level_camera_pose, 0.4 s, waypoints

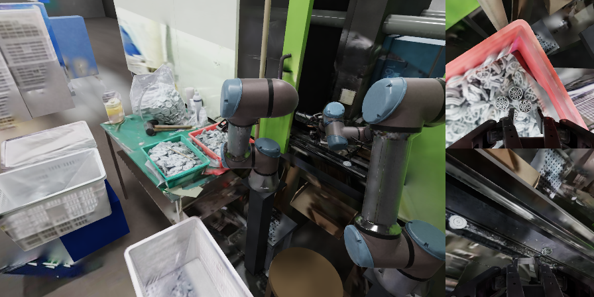R 516 691 1096, 16 84 52, -95 -1 30, 29. L 42 737 1135, -9 100 0, 10 1 -99, 38. Camera 823, 0 56 83, 100 0 0
R629673524516584552405499530029 L510684534491600500510501401038

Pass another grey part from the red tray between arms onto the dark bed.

R624680533533584544420500560018 L510694534489599499510500401038
